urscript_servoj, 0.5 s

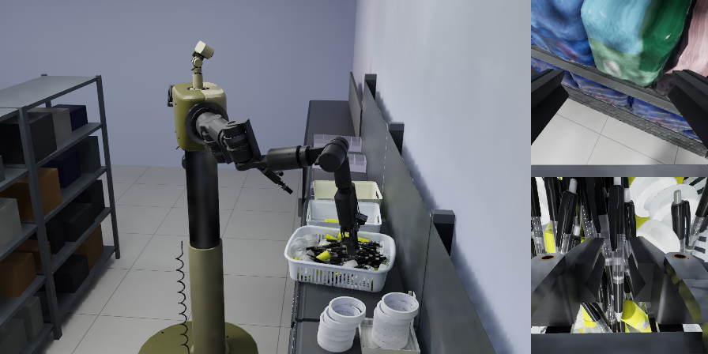R joints 22 4 -5 -46 90 97 0, 373 -838 102, 22 7 -97, -61 -77 -20, 20. L joints -81 -90 104 -99 18 45 -21, 596 413 -206, 73 1 -69, 1 -100 0, 78. Torso joints 433. Base. Camera -280 -2134 849, 26 90 -34, 96 -28 0
servoj([0.3901, 0.0738, -0.0794, -0.7987, 1.5746, 1.6881, -0.0064]) # right
rq_move(190) # right
servoj([-1.4054, -1.5769, 1.8189, -1.7234, 0.3126, 0.7878, -0.3688]) # left
rq_move(0) # left
set_torso([0.433])
set_base([0.000, 0.000, 0.0000])

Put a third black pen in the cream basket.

servoj([0.3614, 0.0788, -0.0928, -0.7933, 1.5995, 1.6609, -0.0064]) # right
rq_move(248) # right
set_base([0.000, 0.000, -0.0003])
